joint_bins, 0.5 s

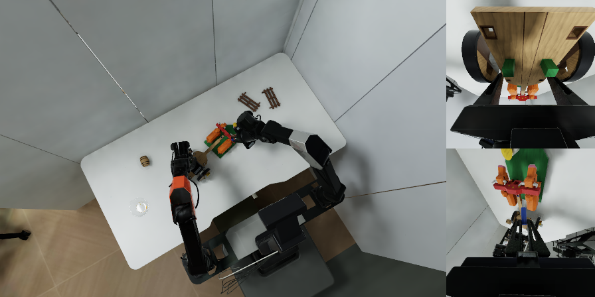R joints 30 120 -91 26 12 108, 398 -52 156, 30 46 -84, -90 -15 -41, 9. L joints -19 129 -90 33 -15 -128, 403 137 69, 11 -34 -93, 95 30 1, 80. Camera 119 148 1462, 20 -10 -98, -46 -89 0

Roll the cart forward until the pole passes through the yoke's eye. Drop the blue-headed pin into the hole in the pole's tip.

112 149 89 153 159 181 0 128 128 129 127 128 128 105
